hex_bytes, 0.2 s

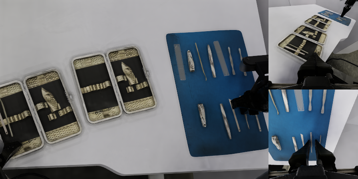R 462 836 286, 0 100 1, 98 0 19, 15. L -53 834 166, 60 60 53, 72 -11 -68, 0. Camera 851, 21 92 34, 97 -22 0

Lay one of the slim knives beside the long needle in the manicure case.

7FF808800800800800D71800800800800800800FFF
